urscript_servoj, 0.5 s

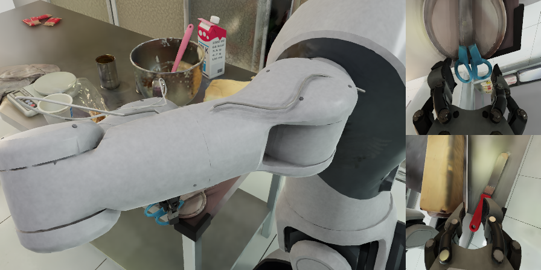R joints 22 59 -27 -126 -9 -39 43, 210 -408 102, 63 43 -64, 33 -90 -28, 31. L joints -12 -28 34 -128 41 -36 -56, 257 236 21, 1 0 -100, -93 36 0, 69. Camera -102 600 677, 43 -62 -65, -82 -57 0
servoj([0.3872, 1.0368, -0.4760, -2.2065, -0.1658, -0.6779, 0.7496]) # right
rq_move(189) # right
servoj([-0.2088, -0.4972, 0.5921, -2.2427, 0.7141, -0.6264, -0.9827]) # left
rq_move(109) # left

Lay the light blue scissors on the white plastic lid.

rq_move(188) # right
servoj([-0.2088, -0.4978, 0.5921, -2.2400, 0.7135, -0.6281, -0.9813]) # left
rq_move(68) # left
